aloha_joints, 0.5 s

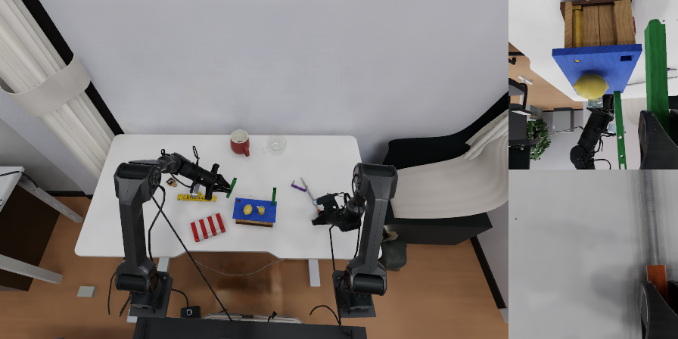R joints -7 138 -32 -21 -43 -9, 310 -285 14, 47 19 -86, 38 -93 0, 11. L joints -4 131 -73 -62 58 -43, 358 96 147, -8 -76 -64, 99 -12 2, 11. Camera -135 -16 1090, 52 1 -85, 1 -100 -1
[-0.072, 2.283, -1.274, -1.086, 1.017, -0.744, 0.11, -0.126, 2.416, -0.551, -0.359, -0.753, -0.149, 0.11]

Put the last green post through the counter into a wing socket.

[-0.067, 2.319, -1.197, -1.310, 1.159, -0.559, 0.00, -0.126, 2.416, -0.551, -0.359, -0.753, -0.149, 0.00]
